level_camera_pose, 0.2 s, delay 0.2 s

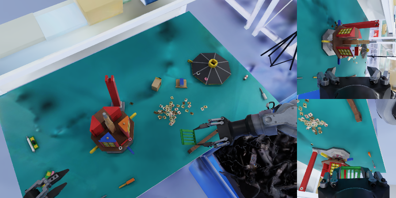R 170 711 209, -81 59 -2, 13 13 -98, 51. L -245 658 69, 59 49 64, 32 -87 37, 81. Camera 906, 0 89 45, 100 0 0
R542678302419559498513513402051 L439665267559549564532413537081

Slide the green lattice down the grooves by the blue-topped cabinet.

R543678300419558496515514402011 L439665267559549564532413537080
